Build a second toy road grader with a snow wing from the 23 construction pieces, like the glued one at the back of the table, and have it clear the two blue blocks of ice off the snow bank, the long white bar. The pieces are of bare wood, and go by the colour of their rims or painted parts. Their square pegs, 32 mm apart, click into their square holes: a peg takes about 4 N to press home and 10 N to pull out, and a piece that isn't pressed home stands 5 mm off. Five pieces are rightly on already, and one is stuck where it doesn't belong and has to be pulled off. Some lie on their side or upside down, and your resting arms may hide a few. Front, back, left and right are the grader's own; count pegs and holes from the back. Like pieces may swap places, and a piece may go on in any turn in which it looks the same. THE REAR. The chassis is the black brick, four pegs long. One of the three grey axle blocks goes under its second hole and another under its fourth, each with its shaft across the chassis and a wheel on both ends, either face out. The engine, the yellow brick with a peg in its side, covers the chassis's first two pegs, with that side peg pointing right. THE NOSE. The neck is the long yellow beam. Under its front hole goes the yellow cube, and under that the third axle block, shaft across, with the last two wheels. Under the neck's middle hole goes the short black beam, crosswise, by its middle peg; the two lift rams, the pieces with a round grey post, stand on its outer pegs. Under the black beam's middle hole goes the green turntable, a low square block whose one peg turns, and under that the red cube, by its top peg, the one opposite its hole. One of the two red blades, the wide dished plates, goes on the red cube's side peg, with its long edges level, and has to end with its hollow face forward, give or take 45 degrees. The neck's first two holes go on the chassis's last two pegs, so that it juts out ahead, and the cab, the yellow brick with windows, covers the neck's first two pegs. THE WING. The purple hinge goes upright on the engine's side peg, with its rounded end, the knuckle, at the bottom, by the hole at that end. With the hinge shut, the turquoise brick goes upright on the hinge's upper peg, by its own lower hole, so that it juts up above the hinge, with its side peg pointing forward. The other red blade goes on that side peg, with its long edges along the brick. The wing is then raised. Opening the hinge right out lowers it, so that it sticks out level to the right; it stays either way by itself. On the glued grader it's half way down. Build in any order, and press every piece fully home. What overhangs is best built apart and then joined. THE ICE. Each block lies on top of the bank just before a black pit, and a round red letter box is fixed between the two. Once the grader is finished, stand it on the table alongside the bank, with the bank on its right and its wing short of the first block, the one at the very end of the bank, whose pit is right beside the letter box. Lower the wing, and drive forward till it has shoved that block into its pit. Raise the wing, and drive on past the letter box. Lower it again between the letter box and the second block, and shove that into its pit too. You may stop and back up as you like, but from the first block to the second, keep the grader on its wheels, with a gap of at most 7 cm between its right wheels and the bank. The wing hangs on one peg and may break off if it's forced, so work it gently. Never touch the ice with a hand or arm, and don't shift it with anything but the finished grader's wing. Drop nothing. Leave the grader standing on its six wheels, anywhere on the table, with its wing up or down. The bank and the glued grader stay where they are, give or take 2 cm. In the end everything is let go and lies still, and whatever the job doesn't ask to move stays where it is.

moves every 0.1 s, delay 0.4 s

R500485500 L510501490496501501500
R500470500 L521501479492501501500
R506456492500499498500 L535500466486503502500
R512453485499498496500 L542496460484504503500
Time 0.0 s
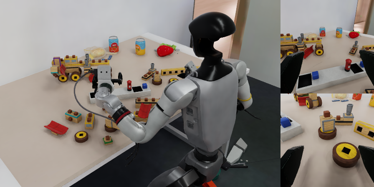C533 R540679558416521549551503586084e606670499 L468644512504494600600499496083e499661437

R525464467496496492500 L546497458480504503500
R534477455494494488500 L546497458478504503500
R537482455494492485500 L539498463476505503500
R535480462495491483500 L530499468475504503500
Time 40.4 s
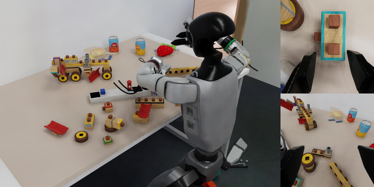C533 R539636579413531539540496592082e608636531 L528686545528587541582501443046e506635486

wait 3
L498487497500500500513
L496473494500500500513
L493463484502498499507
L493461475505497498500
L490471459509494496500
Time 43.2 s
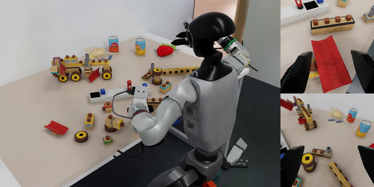C533 R539636579413531539540496592082e608636531 L504671487515550585598501482058e506633406

L501502499
hold
hold
hold
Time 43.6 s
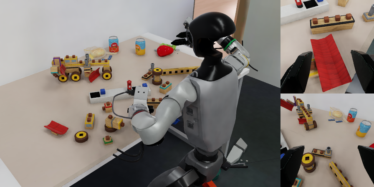C533 R539636579413531539540496592082e608636531 L504671487515550585598500483058e506632406

hold
L499500497500494500500
L498500494500487500500
L497499493501482500500
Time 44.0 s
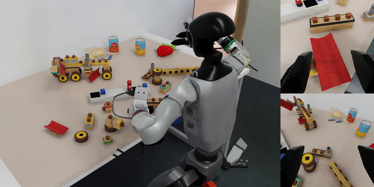C533 R539636579413531539540496592082e608636531 L504672487515551585599500483058e507632405

L497498494501482501500
L498498495500485501500
L499499495500489500500
L500499497500494500500e502494499
Le498494500
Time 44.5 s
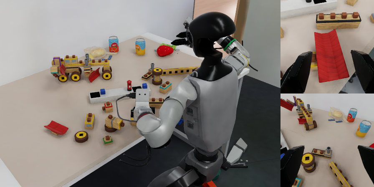C533 R539636579413531539540496592082e608636531 L503672485501550587600499499058e511632403

L502498501
L501498501
hold
hold
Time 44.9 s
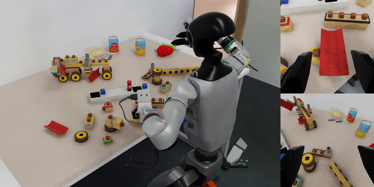C533 R539636579413531539540496592082e608636531 L502672483490551586599501511058e514632401

hold
L500505509
L499511519
L498516520
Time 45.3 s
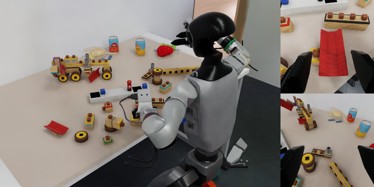C533 R539636579413531539540496592082e608636531 L502672483489550586599501512058e512632402

L498521515496498497500
L499519509496498497500
L500515506496499498500
L500511501497499499500e494502505
L499506500e495498503
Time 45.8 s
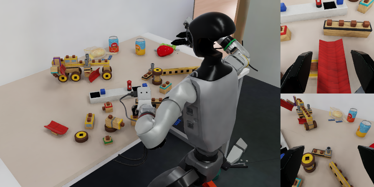C533 R539636579413531539540496592082e608636531 L502673490490547588599502511058e506636406

L499503499
hold
hold
hold
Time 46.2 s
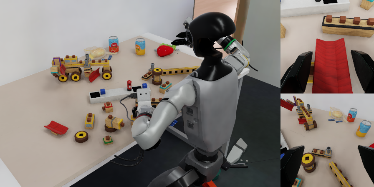C533 R539636579413531539540496592082e608636531 L502677493490550586599499512058e503640409

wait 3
L500500500500500500472
L500500500500500500472
L500500500500500500484
L500500500500500500487
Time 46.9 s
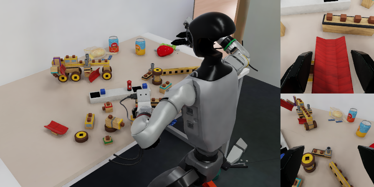C533 R539636579413531539540496592082e608636531 L502677493490550586599499512058e503639410

L500500500500500500487
L500500500500500500487
hold
hold
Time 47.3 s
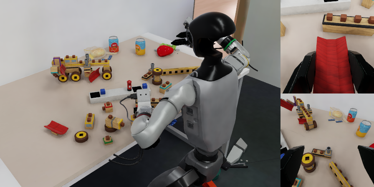C533 R539636579413531539540496592082e608636531 L502677493490550586599499512044e502639410

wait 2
R496510491500495501500 L500490500
R493521482499490502500 L500481500
R489529468499483505500 L503469509
R488531459499479507500 L504463519502501500490
R491531452500477509500 L508467536501502499490
R493529448501477509500 L511478547499502497490
R497528445502478510500 L519496550495503495490
R500527442502478510500 L524518544488503494490
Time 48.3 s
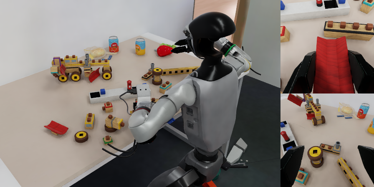C533 R538646572408530527528501596082e610641528 L501670495489550586599501512044e499635413

R503525444502480509500 L530521534489504498490
R505521446503482509500 L534516526492505501490
R505516453503485507500 L534511511495504501490
R505513459502487506500 L532505503497504501490
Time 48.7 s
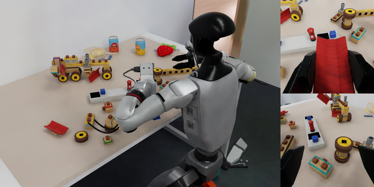C533 R537659554402521502503505600082e614650520 L506657514494543590600500507044e489641432

R504509468502490505500 L519508498
R503507474501493504500 L510510499
R501504484500495502500 L501508500
R500501489500497501500 L500500502
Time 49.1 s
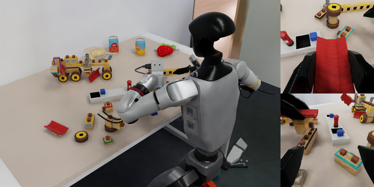C533 R539666538402512484484502599082e616656512 L519662522500550587600499500044e489648451

R499501493 L500497503
R499500494 L501497502
R499500494 L500497502
R499500494 L500497502
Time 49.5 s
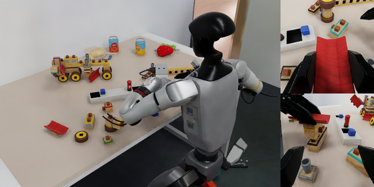C533 R541668531403509478478500598082e617658508 L523665521502552585600499499044e490651452

R499500495 L500497502
R499500497 L500497502
L500498501
hold
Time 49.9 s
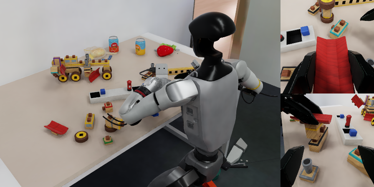C533 R541669531403509477477499597082e617658508 L523665522502552586600499499044e490651452

hold
hold
hold
L500502499
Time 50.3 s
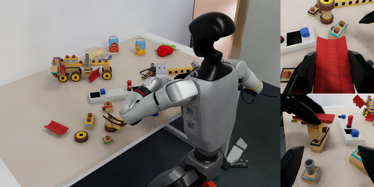C533 R540669530403509476476500597082e617658508 L523665522502551586600500498044e491651452

L500504498501500499490
L500504498
L500503498
L500502499
L500503499
L500503499
L500503499
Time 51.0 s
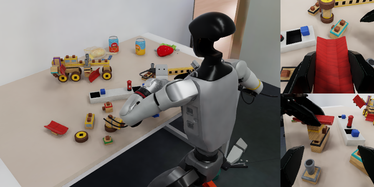C533 R540669530403509476476500597082e617658508 L523666522502550586600499498044e491652451

L500503499
L500504499
L500504499
L500504499
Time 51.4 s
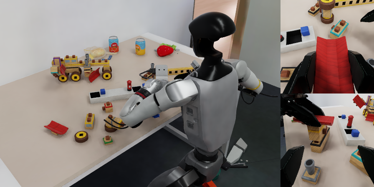C533 R540669530403509476476500597082e617658508 L523666522502550587600499498044e491652451

L500504499
L500503499
L500503500
L500502500
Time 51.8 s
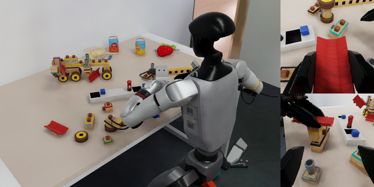C533 R540668530403509476476500597082e617658508 L523667521502550587600499498044e491653450

L500502500
hold
hold
L501507498498501499490
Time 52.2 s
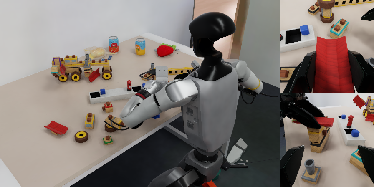C533 R540668530403509476476500597082e617658508 L523667521502550587600499498044e491653450

L501512496496501499490
L501515495495501500490
L501520493493501500490
L502521492493502500490
L503520491492502500490
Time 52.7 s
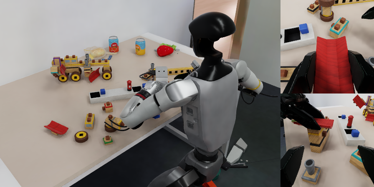C533 R540668530403509476476500597082e617658508 L523668521502550586600498498044e492653450

L502516492493502501490
L502516492493502501490
L502516492493502500490
L502516492493502500490
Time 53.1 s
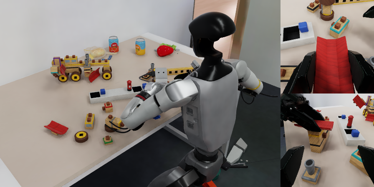C533 R540668530403509476476500597082e617658508 L523669521502550587600497499044e492654449

L502516492493502500490
L502516492493502501490
L502516492493502501490
L502516492493502501490
L502516492493502501490
L502516492493502501490
L502516492493502501490
L502516492493502501490
L502516492493502501490
L501499496497501500490
L500482500500500500490
L490482498500494500490
L481482498502488499490
L467490495501480499490
L459492494501475499490
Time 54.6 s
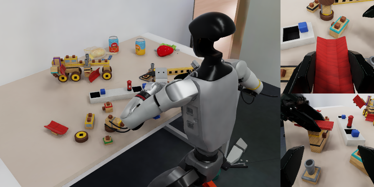C533 R540668530403509476476500597082e617658508 L523669521503551586600498498044e492653449

L456494494501473500490
L458494495502474500490
L463495496501478500490
L469496496501481500490
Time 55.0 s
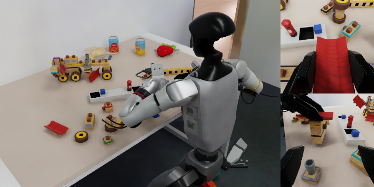C533 R540668530403509476476500597082e617658508 L514665520488551585599499515044e490652449

L481502498501489500490
L491509499501495500490
L496507500
L499501501
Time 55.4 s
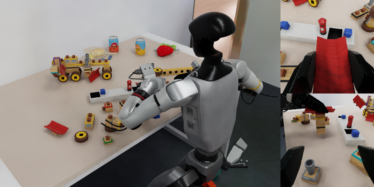C533 R540668530403509476476500597082e617658508 L501664518463550578590499543044e491652447

L499498502
L500498501
L500498501
L500498501
